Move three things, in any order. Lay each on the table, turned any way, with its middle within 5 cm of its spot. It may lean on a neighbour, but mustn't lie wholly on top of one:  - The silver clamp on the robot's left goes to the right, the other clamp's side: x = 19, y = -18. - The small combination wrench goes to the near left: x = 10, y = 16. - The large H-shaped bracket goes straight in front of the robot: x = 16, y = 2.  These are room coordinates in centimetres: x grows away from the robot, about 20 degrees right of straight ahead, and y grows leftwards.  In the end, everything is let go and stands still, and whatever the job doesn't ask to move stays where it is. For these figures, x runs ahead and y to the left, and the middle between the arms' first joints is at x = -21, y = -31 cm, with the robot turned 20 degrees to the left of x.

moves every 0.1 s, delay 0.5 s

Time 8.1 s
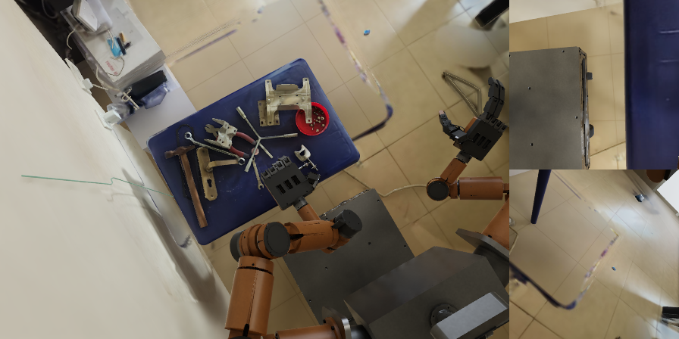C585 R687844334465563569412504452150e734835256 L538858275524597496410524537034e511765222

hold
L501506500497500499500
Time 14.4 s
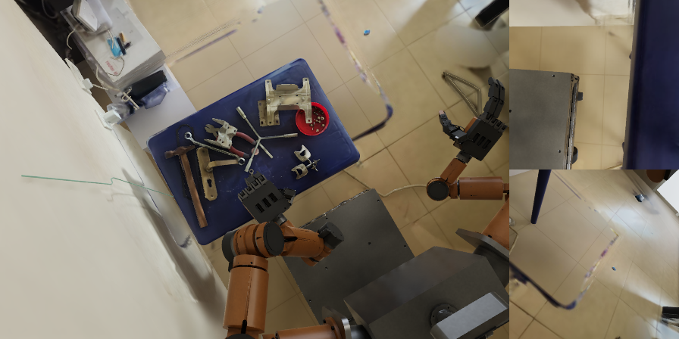C585 R687844334465563569412504452150e734835256 L512867260514599502404513526045e508772222

L488500492
L488500493
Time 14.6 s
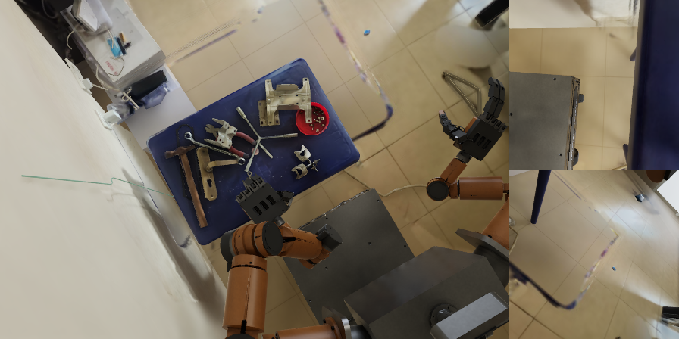C585 R687844334465563569412504452150e734835256 L510867257514599502404513526045e507772222

L488500494
L487500495
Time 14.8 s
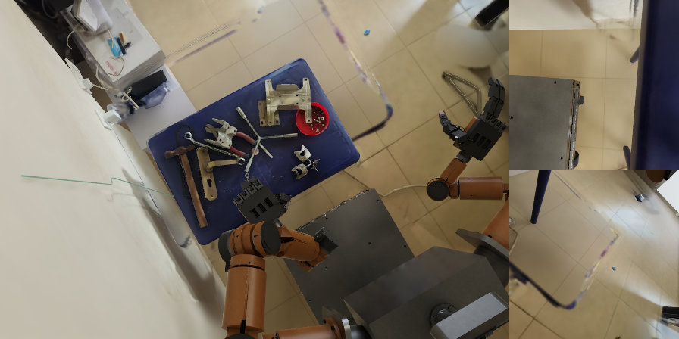C585 R687844334465563569412504452150e734835256 L508867255515599502404514526044e506772222

L487500495
L487500495
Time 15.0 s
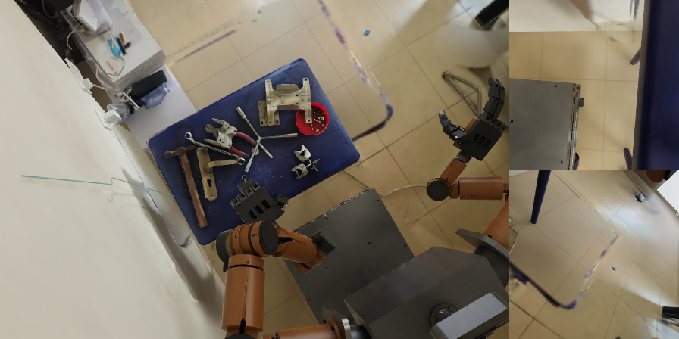C585 R687844334465563569412504452150e734835256 L506867254514599502404514526045e504773222

L487500494
L488500494
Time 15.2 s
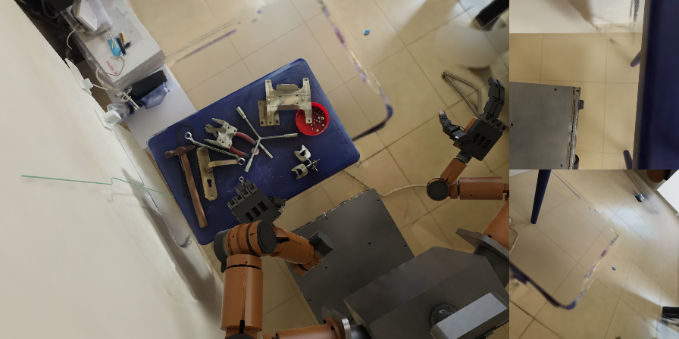C585 R687844334465563569412504452150e734835256 L503867252514599502404513526045e503773222

L488500495
L488500495
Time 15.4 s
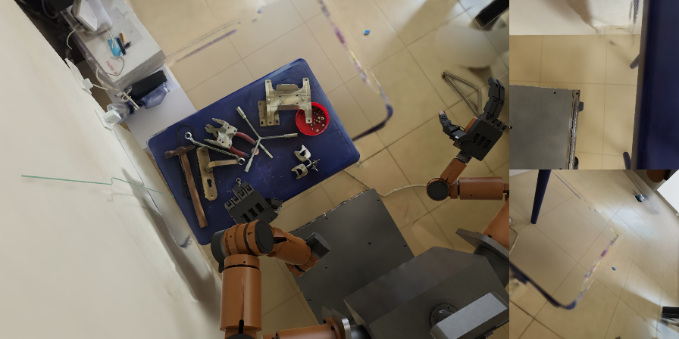C585 R687844334465563569412504452150e734835256 L500867251514599502404514526045e501773223

L492500497e501496500
L493499498e502494500
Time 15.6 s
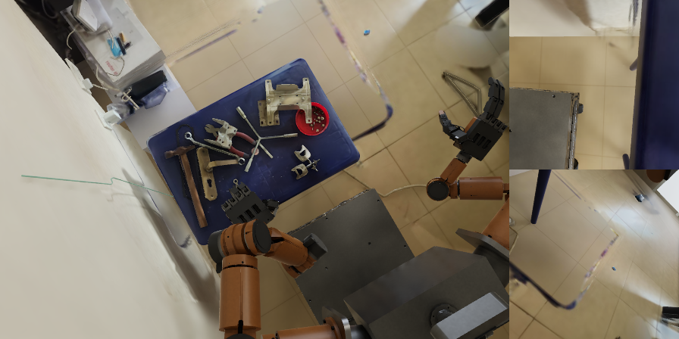C585 R687844334465563569412504452150e734835256 L497867250514599502404513526045e499773223

L492497497
L494498497
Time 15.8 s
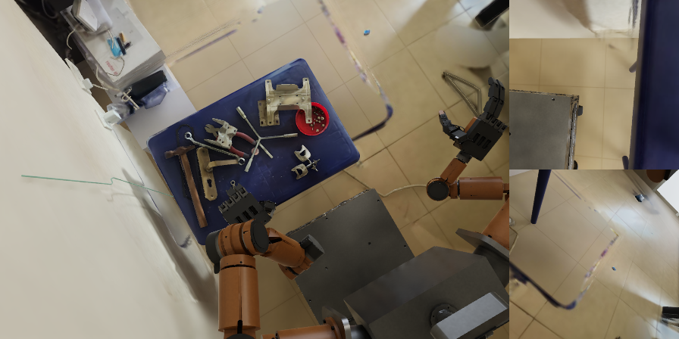C585 R687844334465563569412504452150e734835256 L495867249514599502404513526045e498773223

L498494499
L499488500
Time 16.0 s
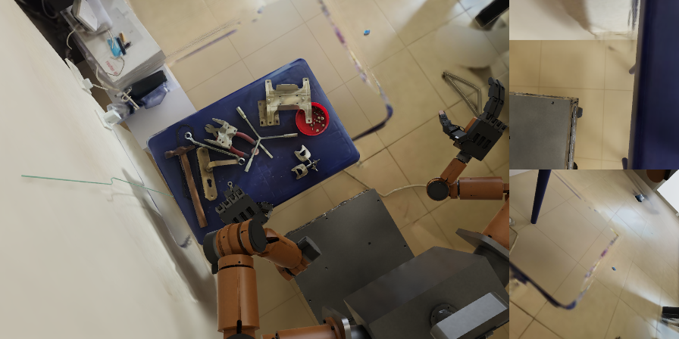C585 R687844334465563569412504452150e734835256 L493867248515599502404514526045e496772223

L498486500500500500510
L497487499500500501510
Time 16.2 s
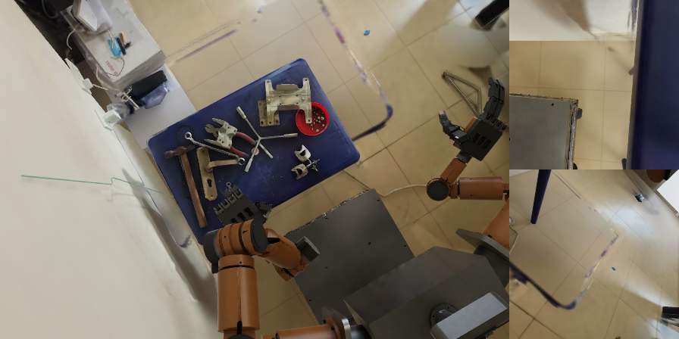C585 R687844334465563569412504452150e734835256 L491867247514599502404513526045e497772223

L495488499501499501523
L494489498501499501521
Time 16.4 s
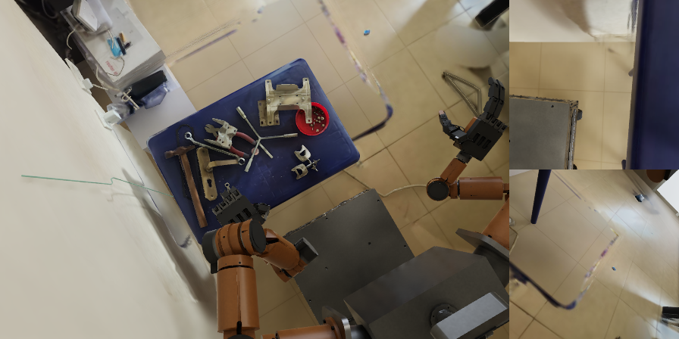C585 R687844334465563569412504452150e734835256 L490866247514599502404513526045e496771223

L496494498500499501506
L499498500
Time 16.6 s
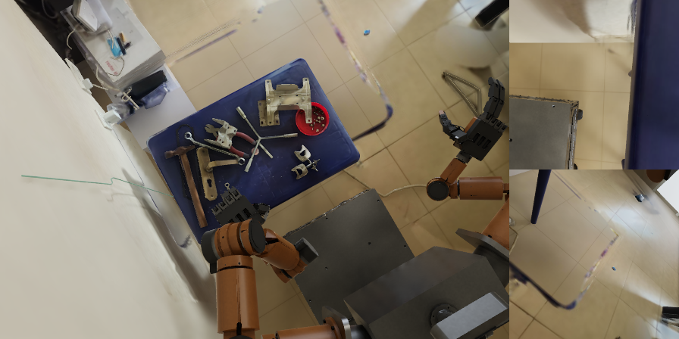C585 R687844334465563569412504452150e734835256 L490863247514599502404513526049e496768223

hold
hold
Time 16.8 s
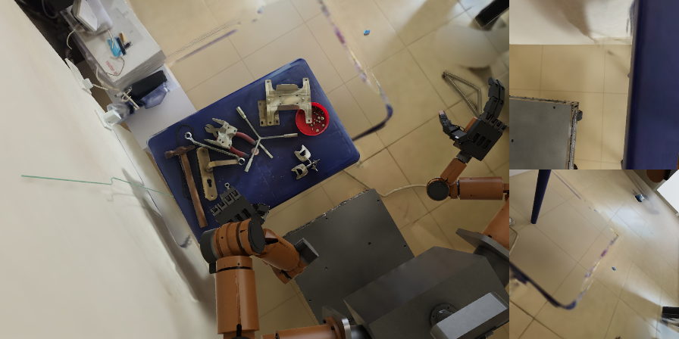C585 R687844334465563569412504452150e734835256 L489861247514599502404513526062e495766223

hold
L474497493502497504500e493505500
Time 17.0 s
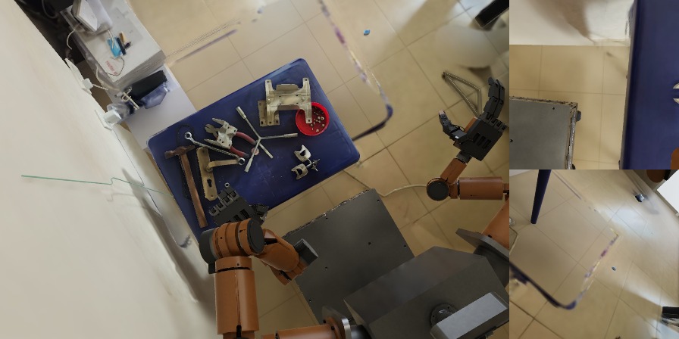C585 R687844334465563569412504452150e734835256 L488859246513599502404512525076e495765224

L420486478506492513500e479514498
L390473465507490521500e470520496
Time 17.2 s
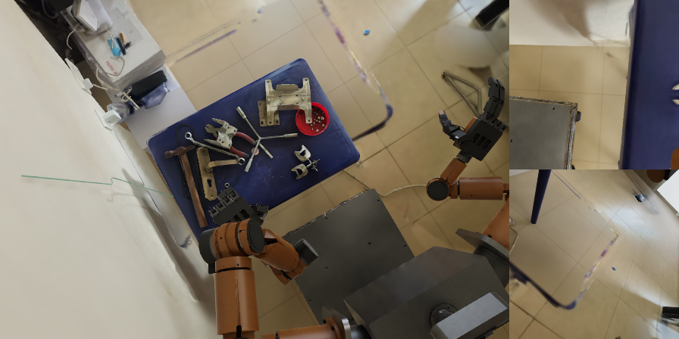C585 R687844334465563569412504452150e734835256 L488858246512599502404512524076e495765224

L414473469505493518500e475517496
L468489486501498507500e490507498
L494498497
hold
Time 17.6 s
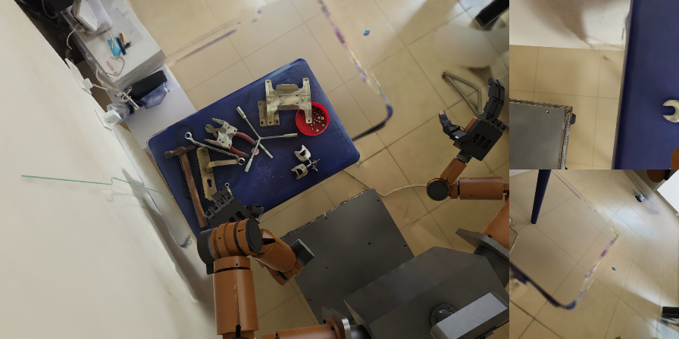C585 R687844334465563569412504452150e734835256 L477856244507600507402505521076e492767223

hold
hold
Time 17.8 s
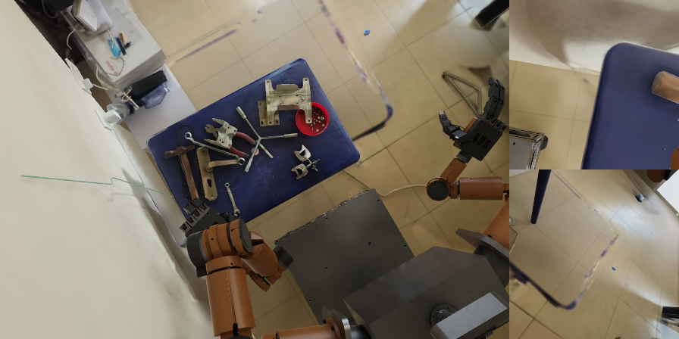C585 R687844334465563569412504452150e734835256 L455850237492599512401490514076e487770223

R494501502499499500500e498501502
R478506506498495501500e493503508
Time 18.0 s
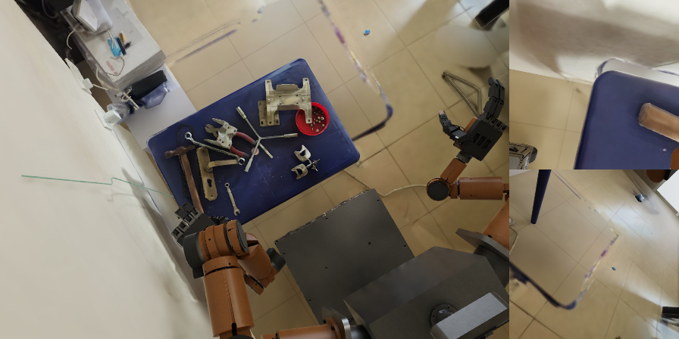C585 R687844334465563569412504452150e734835256 L450849234488598512402486513076e485772222

R456510510496489503500e486505515
R435513512494485504500e478506522
R417513512493481504500e471506528
R403511510493477503500e466504533
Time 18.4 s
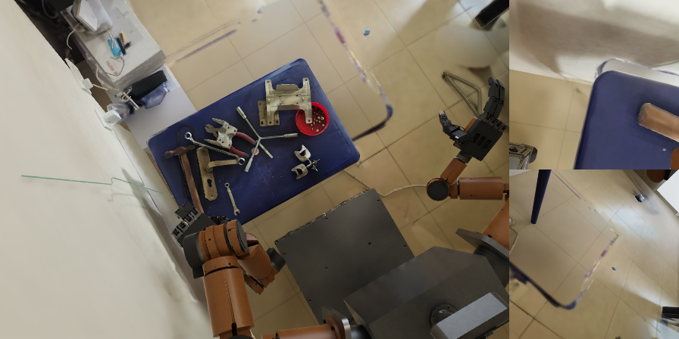C585 R687844334465563569413504452150e733835256 L450849234488598512402486513076e485772222

R394509505494475502500e461501537
R386505499494473501500e456497540
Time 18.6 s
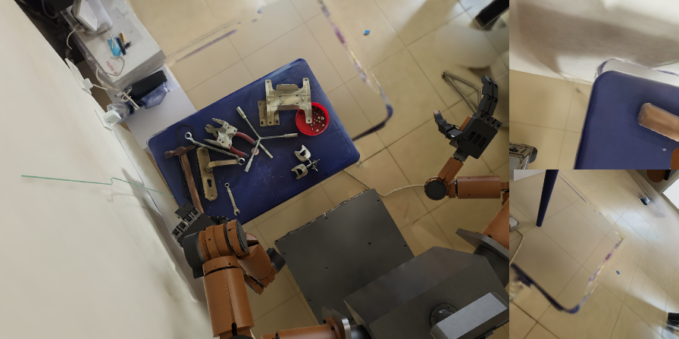C585 R680846336460564565416501447150e731836259 L450849234488598512402486513076e485772222

R387502493495472499500e455491540
R390499490497473497500e452485541
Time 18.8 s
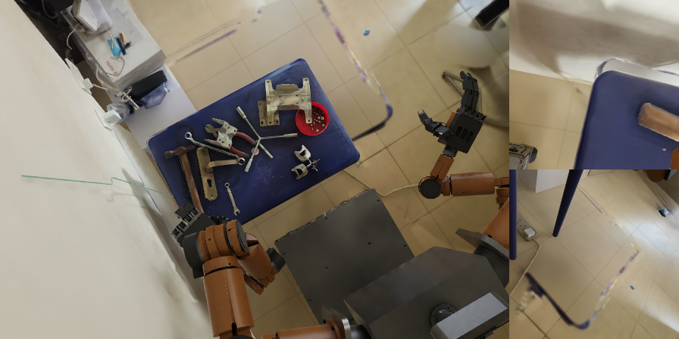C585 R664849339450566556423496436150e726837264 L450849234488598512402486513076e485772222

R401497490498475495500e453480539
R410494492499477495500e455475537
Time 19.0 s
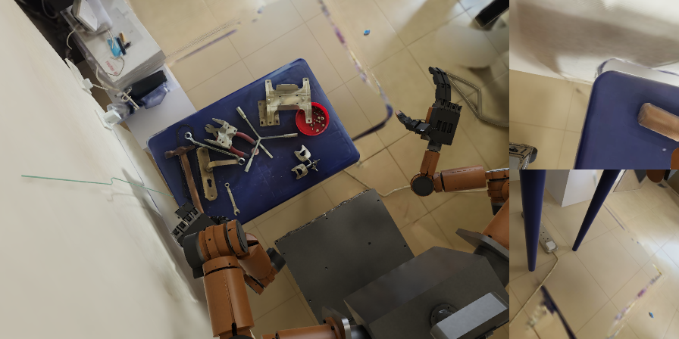C585 R642852341440568541436490423150e718838271 L450849234488598512402486513076e485772222

R420492496500480494500e456470535
R432489502501483493500e459466532
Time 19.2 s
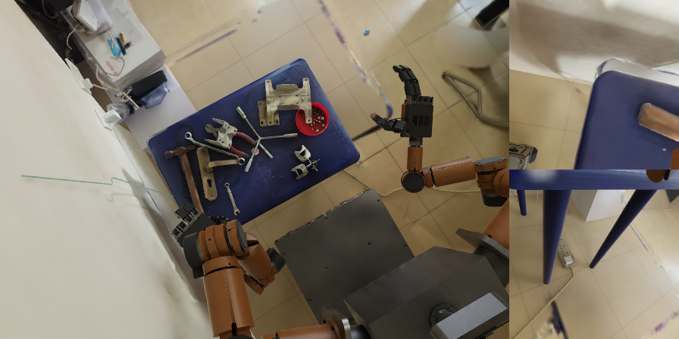C585 R617854340433570524454486412150e708837280 L450849234488598512402486513076e485772222

R445487509501487493500e465466527
R455485514501490493500e470466522
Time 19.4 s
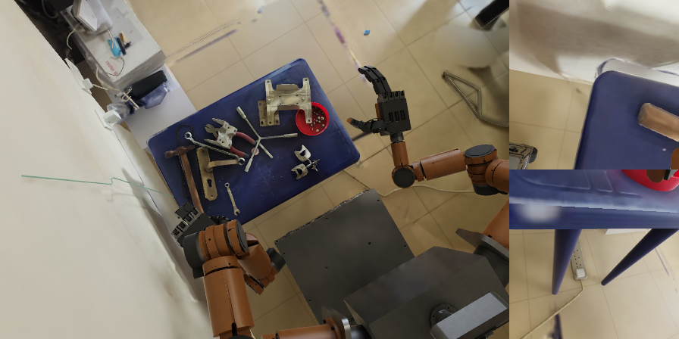C585 R593854337432572508472484405150e698833289 L450849234488598512402486513076e485772222

R463481517501492495500e474467519
R472481519501495496500e479471515
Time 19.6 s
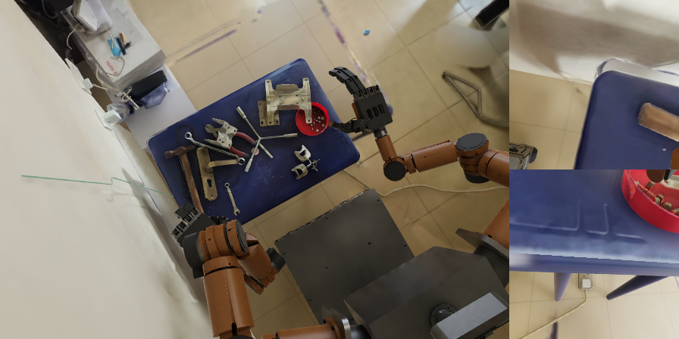C585 R574854336435575495488484402150e688828297 L450849234488598512402486513076e485772222

R479483518501497497500e484475511
R485485514e489481508
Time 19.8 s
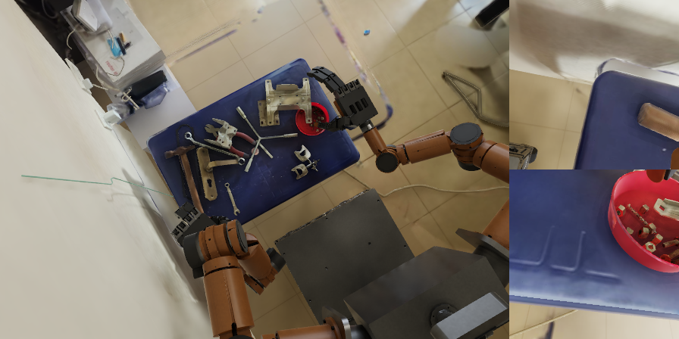C585 R560852337440579488499484401150e680820303 L450849234488598512402486513076e485772222

R492491508501499499500e494489504
R498497503e499496502
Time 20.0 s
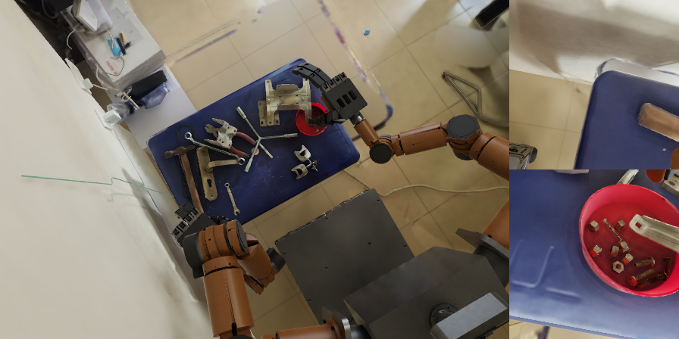C585 R551849340445582483506484401150e674813308 L450849234488598512402486513076e485772222

R500499501
hold
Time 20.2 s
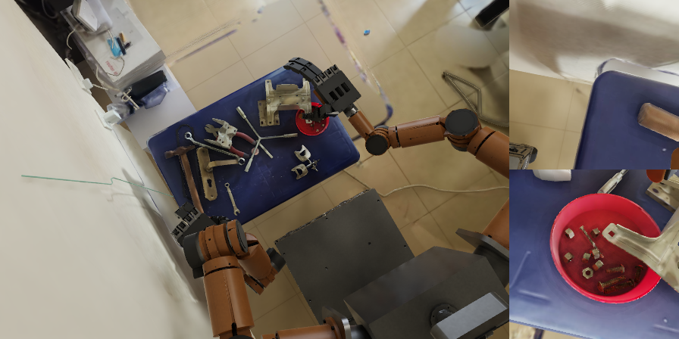C585 R545845344448584482508484402150e670807311 L450849234488598512402486513076e485772222

hold
hold
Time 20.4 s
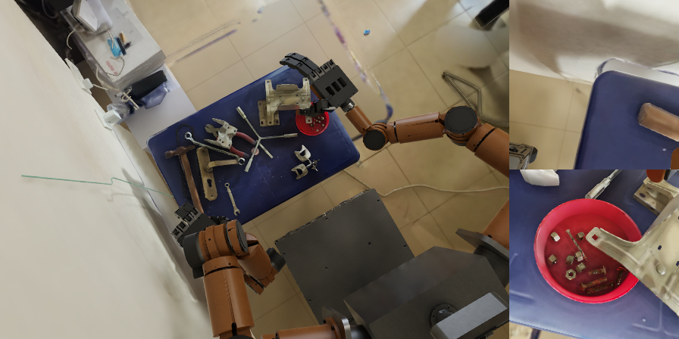C585 R543843346449584482509484402150e668804312 L450849234488598512402486513076e485772222

R499506501498500497487
R498511501496500495487
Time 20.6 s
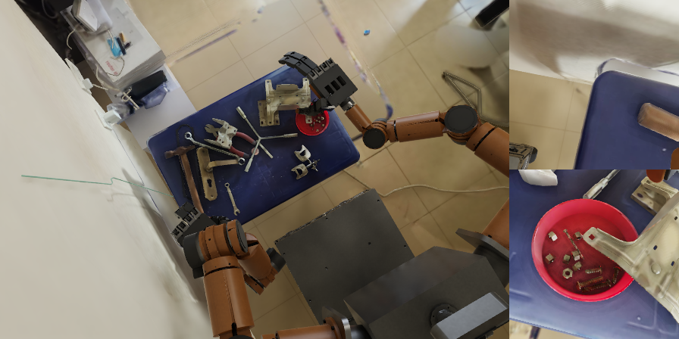C585 R543842347449584482510485402150e667803312 L450849234488598512402486513076e485772222

R498511501496500495489
R498512501496500495488
R498512500497500496493e498508491
R499512500498500497493e499510490
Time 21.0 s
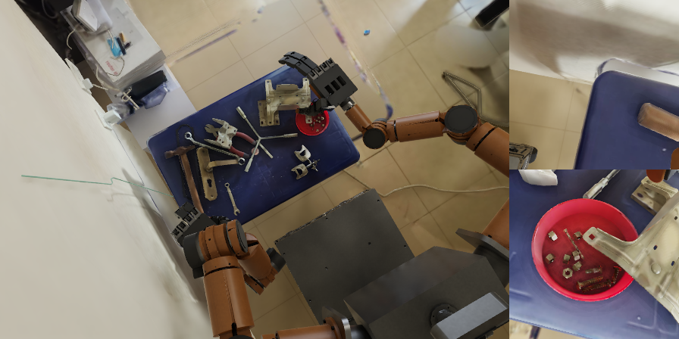C585 R543843347450585481509484402144e667803312 L450849234488598512402486513076e485772222

R500513500
R500512500
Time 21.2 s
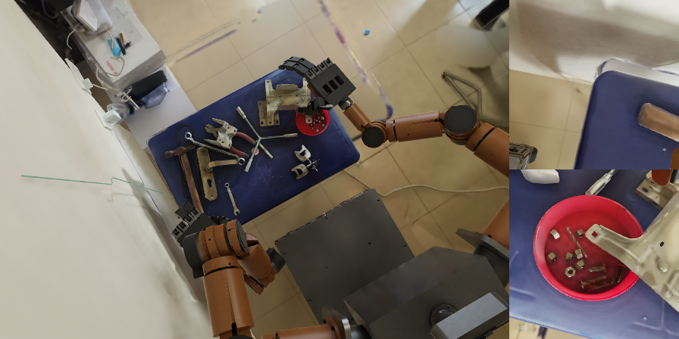C585 R542846347454586479509480402132e666803312 L450849234488598512402486513076e485772222

R500513500500500500493
R500513500500500500493
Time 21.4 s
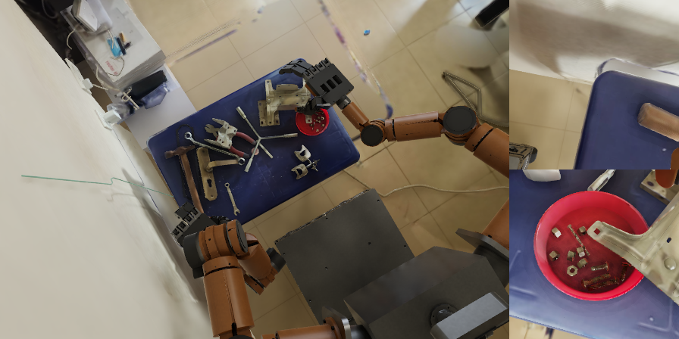C585 R542848347457587476508478403122e665803311 L450849234488598512402486513076e485772222

R500508500500500500482
R500502500500500500482
